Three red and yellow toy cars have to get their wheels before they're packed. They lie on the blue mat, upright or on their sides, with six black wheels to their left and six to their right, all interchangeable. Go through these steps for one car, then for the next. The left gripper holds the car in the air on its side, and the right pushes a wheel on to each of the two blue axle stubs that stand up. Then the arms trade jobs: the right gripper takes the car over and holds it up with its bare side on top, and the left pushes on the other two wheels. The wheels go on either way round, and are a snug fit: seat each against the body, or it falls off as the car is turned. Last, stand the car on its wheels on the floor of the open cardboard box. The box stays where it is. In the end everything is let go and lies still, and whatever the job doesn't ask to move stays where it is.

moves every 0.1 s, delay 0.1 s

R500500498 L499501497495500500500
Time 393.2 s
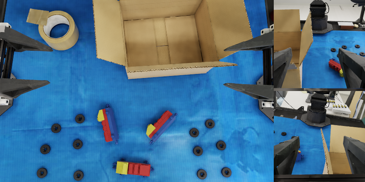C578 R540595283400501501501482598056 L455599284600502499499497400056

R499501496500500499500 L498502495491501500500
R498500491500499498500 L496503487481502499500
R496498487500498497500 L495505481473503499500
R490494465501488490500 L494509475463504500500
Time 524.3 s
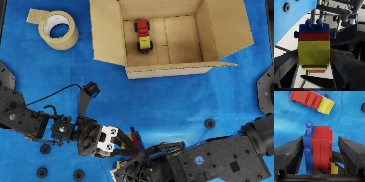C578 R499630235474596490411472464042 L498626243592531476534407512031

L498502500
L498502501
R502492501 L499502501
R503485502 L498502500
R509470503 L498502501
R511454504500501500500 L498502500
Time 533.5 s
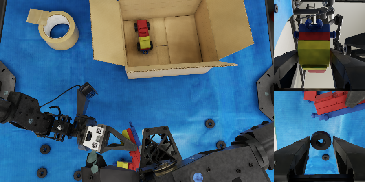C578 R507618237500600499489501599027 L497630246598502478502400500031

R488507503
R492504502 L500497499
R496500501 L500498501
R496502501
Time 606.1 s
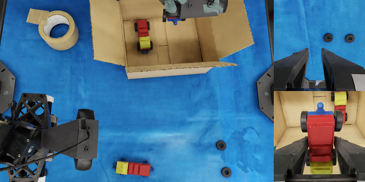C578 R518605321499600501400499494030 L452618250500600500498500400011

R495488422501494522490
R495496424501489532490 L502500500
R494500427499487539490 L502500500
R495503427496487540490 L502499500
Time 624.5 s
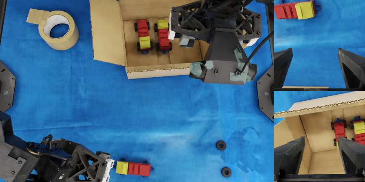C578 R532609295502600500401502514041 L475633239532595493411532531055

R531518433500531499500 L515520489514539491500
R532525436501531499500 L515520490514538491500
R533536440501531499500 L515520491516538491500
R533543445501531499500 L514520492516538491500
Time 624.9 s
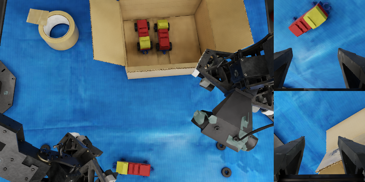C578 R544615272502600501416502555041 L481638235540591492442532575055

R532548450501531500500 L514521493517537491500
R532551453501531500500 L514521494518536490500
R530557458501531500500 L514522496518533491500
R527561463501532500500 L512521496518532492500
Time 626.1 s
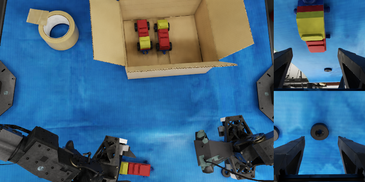C578 R562662246502600501489499599041 L495654231553584490519500598055

R503506502 L503501502
R504504502 L503500501
R503504502 L503500502
R504505502 L502499501
R504505502
R503504502 L501500502
R504504501
R503503501 L501501502
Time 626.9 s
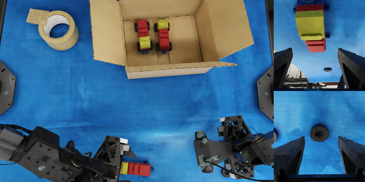C578 R562663246502600501489499599041 L495654231553584490519500598055

R502502501
R502502501
R502502500 L502500502
L501500501
R502501500
R502501501
hold
R501501501
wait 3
R502501500 L501501502
R501502501
hold
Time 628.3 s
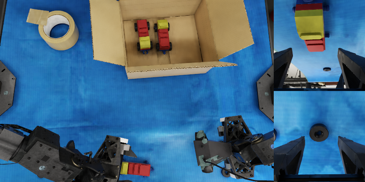C578 R563664246503600502489498599041 L496654231553584490518500598055

hold
R502501499
hold
L497506498
L497510498501501501500
L496517496
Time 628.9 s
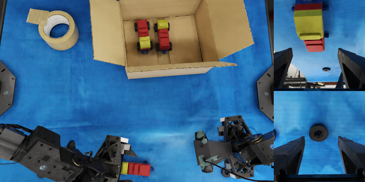C578 R563664246503600502489498599041 L496655231553584490518501598055

L495523497501501500500
L495523495
L494521496
L494517498
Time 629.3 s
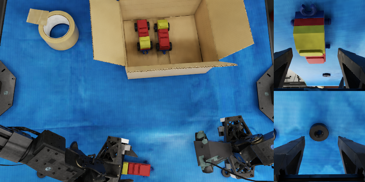C578 R563664246503600502489498599041 L496661230554584490517501599055

L495513499
L494508499
L494506500
L495504500
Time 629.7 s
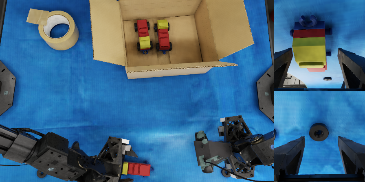C578 R563664246503600502489498599041 L496664230554583490518500598055

L494504498
L494504499
L493505499
L494504499
L493505499
L494505499
L494504498
L494504498
L493504498
L494503498
L495503499
L494504498
L494503499
L495504499
L495503498
L494504499
L494504500
L494504499
L494504498
L495503499
L494504499
L495503498
L494504499500501501460
L494503500500500501460
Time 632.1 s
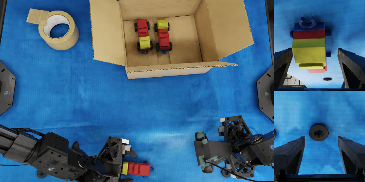C578 R563664246503600502489498599041 L496664230554583490518500598048

L495503499501501501474
L495503500501500501485
L494503499501501501485
L494504498501501501485
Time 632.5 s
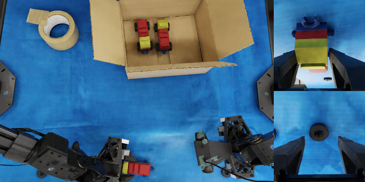C578 R563664246503600502489498599041 L496664230554583490518500598031

L495502498
L494503500
L494504499
L495503500
L494496502
L494487505
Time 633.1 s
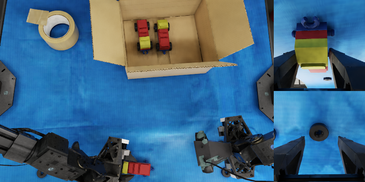C578 R563664246503600502489498599041 L496664230554583490518500598031

L494473509496496502490
L496459513490490501490
L498465512481480500490
L498478510474473501490
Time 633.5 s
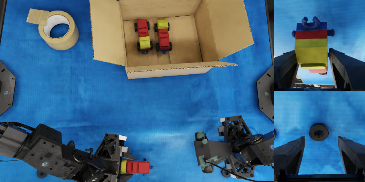C578 R563664246503600502489498599041 L495656233554584488510508599031

L497488505470470502490
L497488503469470501490
L498488502469470501490
L499487502469470502490
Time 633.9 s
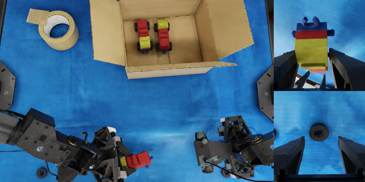C578 R563664246503600502489498599041 L495652235558579480474542587031

L499488503468470502490
L498488504467471502490
L498489504467472502490
L498487504466472502490
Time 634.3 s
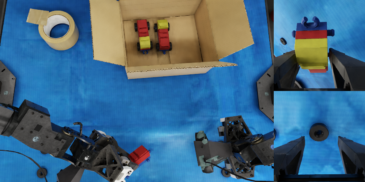C578 R563664246503600502489498599041 L495650236564572473445567550031

L499489504465472503490
L500488505465472503490
L499488505464473504490
L499488505464474503490
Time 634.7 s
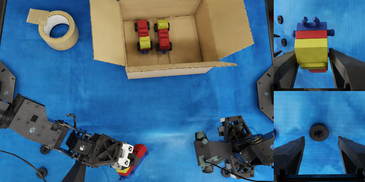C578 R563664246503600502489498599041 L496647237571562469433574496031

L499488505464476503490
L499487504464476503490
L500487505463477503490
L499488505463477504490
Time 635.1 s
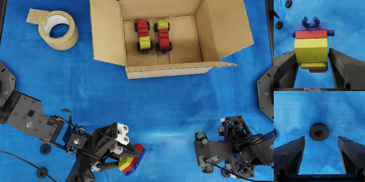C578 R563664246503600502489498599041 L496645238579552467439557445031

L499487505462479503490
L499489506462479503490
L499488505461480503490
L499490505462481503490
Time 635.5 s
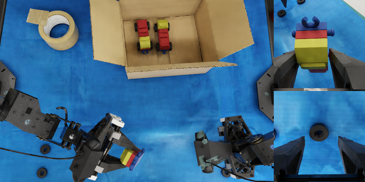C578 R563664246503600502489498599041 L496641239585541467458518411031

L499491505461483503490
L498492505461484503490
L498495506461485503490
L497496505461485503490
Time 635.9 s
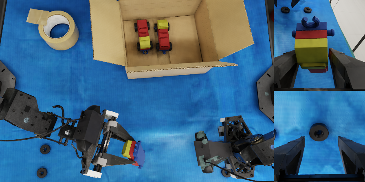C578 R563664246503600502489498599041 L497637241591528471480468407031

L497495503461487502490
L497495502460488502490
L497497503460490502490
L497497504460491501490
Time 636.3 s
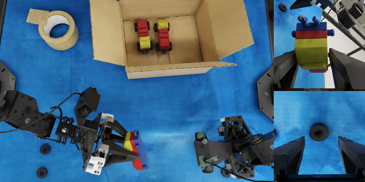C578 R563664246503600502489498599041 L498633243596516476496425434031

L496497503463492501490
L496497502465493501490
L496498500471496500490
L496499500476497500490
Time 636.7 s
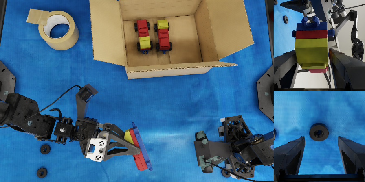C578 R563664246503600502489498599041 L499630245598506481502402478031

L496502501484498500490
L496502499489499500490
L495503498495500500490
L495504497
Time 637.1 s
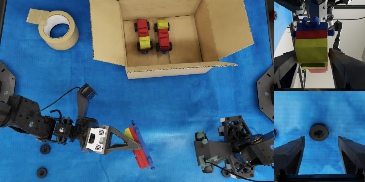C578 R563664246503600502489498599041 L499629246599501484501400500031

L495505498
L496505497
L495505498
L496505498
L496504498
L495504496
L495504497
L495504496
L496503498
L496504498
L495505498
L495505498
L496503498
L495505498
L495505497
L495503497
L495504497
L495504497
L496505498
L496503497
L497504498
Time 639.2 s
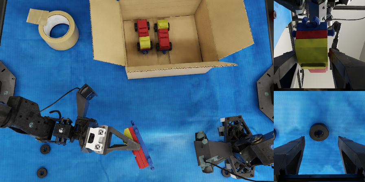C578 R563664246503600502488498599041 L498629246599501484501400501031

L497504498
L496505499
R498502499 L497504498
R496504498 L497503498
R494506496499501501500 L497503498
R495506496 L497503498
R498506499 L497502499
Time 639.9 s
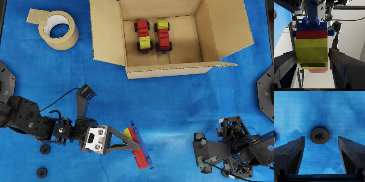C578 R562666246503600502489498599041 L498629246599501484501400501031

R501507500500500499500 L497504498
R502507501 L497504499
R503508503 L497504499
R503507503 L498503498
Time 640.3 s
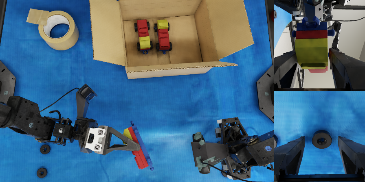C578 R562667245502600501489499599041 L498629246599501484501400501031

R504508503 L497503499
R503508504 L497504499
R503509503 L497503499
R503508503 L497503499
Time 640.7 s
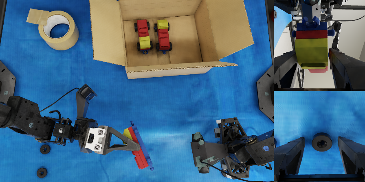C578 R562669245502600501489499599041 L498629246599501484501400501031

R500500500500500500500 L497503498
L498503499
R501500501 L498503498
R501499501 L498501498
L498502499
R503499501500500499475 L497503499
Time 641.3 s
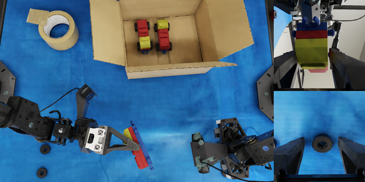C578 R562669245502600501489499599041 L498629246599501484501400501031

R505499502500500500475 L497504499
R505500501500500500486 L497503499
R504500501500500500491 L497503499
R502493501500500500491 L498503498
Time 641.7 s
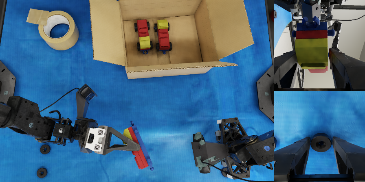C578 R562668245502600501488499599027 L498629246599501484501400501031

R501485501500500500491 L498502499
R497467501 L497503499
R491453499 L497503499
R479442499 L498503500
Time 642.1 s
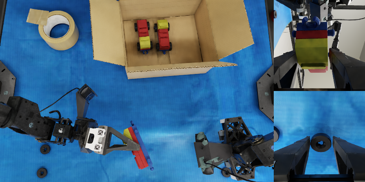C578 R562662245502600501488499599026 L498629246599501484501400501031

R467436499500500501490 L497503499
R455439498 L497504499
R447442497500500502490 L498503498
R442450497500499502490 L497503499
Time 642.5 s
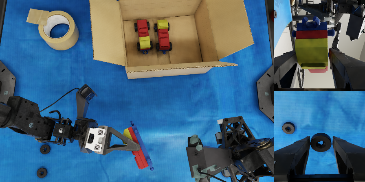C578 R551641243502600500487500599026 L498629246599501484501400501031

R439453497 L497503499
R438454498 L498503498
R438454498500500502490 L498502499
R442459499 L497503499
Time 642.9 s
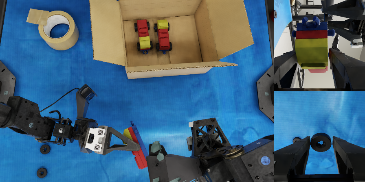C578 R530625241501600500486500599026 L498629246599501484501400501031

R444465498 L497502499
R452483500500500502490 L497503499
R459496500 L497502498
R471503502 L498501498
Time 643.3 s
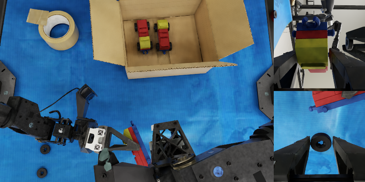C578 R511617239500600500485500599026 L498629246599501484501400501031

R480503503 L498502498
R489499504 L498503498
R495497503 L498502498
R497494503 L498502499
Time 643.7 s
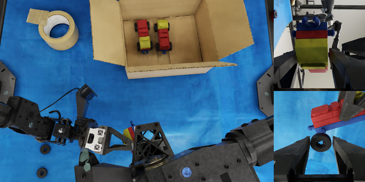C578 R505619238500600500485500599026 L498629246599501484501400501031

R497495503 L498502499
R498493502 L498501499
R498495503 L498503499
R498493503 L498502500
R497494504 L498501499
R498493503 L499501499
R498495503
R498494502 L499501499
R498494503
R498494503
R498494504
R498494503
R498494503 L499502499
R498494503 L499502499
R498494504
R498495503
R498494504
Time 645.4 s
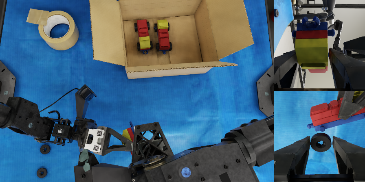C578 R505619238500600500485500599026 L498630245599502483502400500031

R498495503
R498494503
R498494504
R498494503
R498494503
R497498504499501501490
R496499503498500502490
R494502504497500501490
R495504505
R496505505498501500490
R498504504
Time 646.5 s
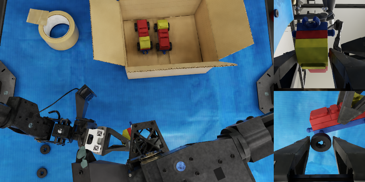C578 R504621239499600498485502599026 L498630245599502483502400500031

R498505503
R499505503
R500503504499500501490
R499503504
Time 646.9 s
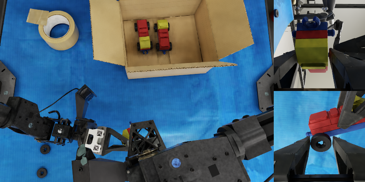C578 R503623239499600497485503599026 L498630245599502483502400500031

R499501504
R499500505
R500500504
R500501504
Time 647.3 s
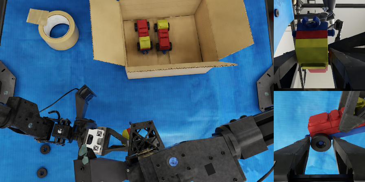C578 R503626239500600497485503599026 L497630245599502483502400500031

R500500504
R500501504
R500500500500500500490
R500500500 L501496500
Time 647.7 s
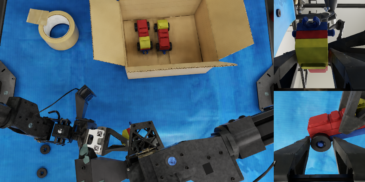C578 R503627239499600497485503599026 L497631245599503483503400499031

L501496501
R498499502 L501496500
R500497502 L501496500
R499497501 L500496499
R500497502 L501496499
R499498501499501502490 L501496500
R499499501499501504490 L500496499
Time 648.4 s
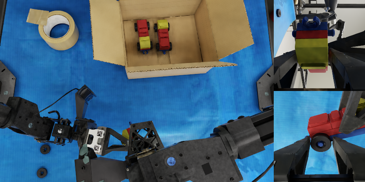C578 R503628239500600497485503599026 L497631245599503483503400499031

R499501502499501504490 L500497499
R500503502 L501497500
R500505502 L501495500
R500507502 L502495500
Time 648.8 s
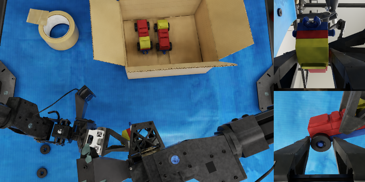C578 R503628238497600495485504599026 L497632245598504483503400499031

R501508502 L502494500
R501510502 L502492499
R501510502 L502491499
R500500500500500500490 L502489500
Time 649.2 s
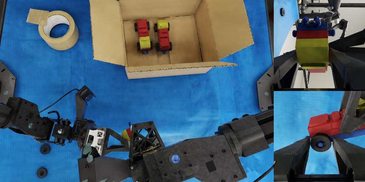C578 R503630238496600495485504599026 L497633245598505483505400499031

R500500500 L503489501499500497490
L502489500499500497490
L502489500499500497490
R500501500500500500517 L502489500499500497490
R500501500500500500517 L503488500499500497490
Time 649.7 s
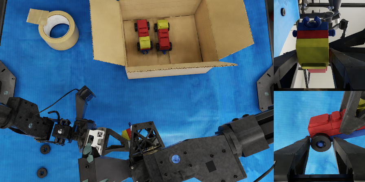C578 R503630238495600495485504599028 L497633245598505483505400499031

R500501500501500500512 L503489499499500497490
R500501503 L502489499499501497490
R500500503 L502489498499501497490
R499502503 L502489498499501497490
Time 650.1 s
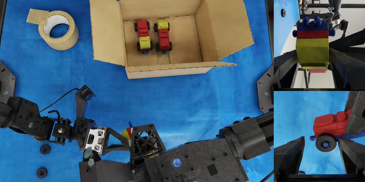C578 R503630237495600495484504599042 L497633246598505483505400499031

R500502503 L502488498499500497490
R499492504 L502488499499500497490
R500484504 L502489498498500497490
R506469502500498500500 L502489499499500497490
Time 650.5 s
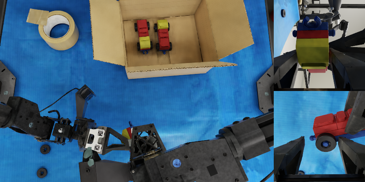C578 R504629237496600496484504599042 L497633246598505483505400499031

R512455500500495501500 L502492499
R536475495500487502500 L502493499
R557497490501480503500 L501493498
R569518484501476502500 L501493498
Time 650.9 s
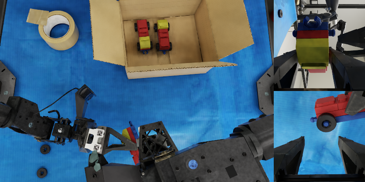C578 R511623238499600497475503597042 L497632246599503483503400499031

R572526484501475501500 L501494497
R571529488501475501500 L501494498
R571530489502475501500 L501495498
R570533488502475500500 L501494498
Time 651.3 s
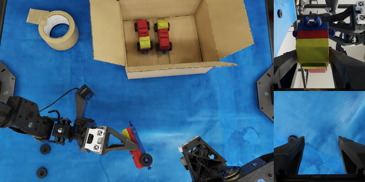C578 R536633232500600499447501585042 L497632246599503483503400499031

R569536489502475499500 L501494498
R557544492501477499500 L501494498
R546549493501478499500 L501495499
R529548497501483499500 L501496498
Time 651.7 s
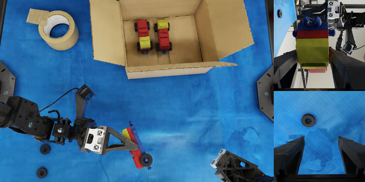C578 R559648228501600501424500565042 L497632246599503483503400499031

R518545500501488499500 L501494499
R508534502501494500500 L501495498
R504525503 L501494498
R503515502 L501495498
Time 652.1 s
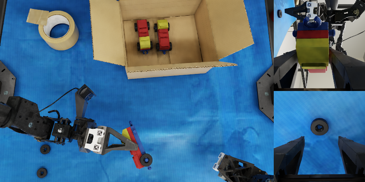C578 R564661227501600501416500555042 L497632246599503483503400499031

R503508503 L501494499
R503504502 L502495499
R503503502 L501495499
R504504503 L501495499
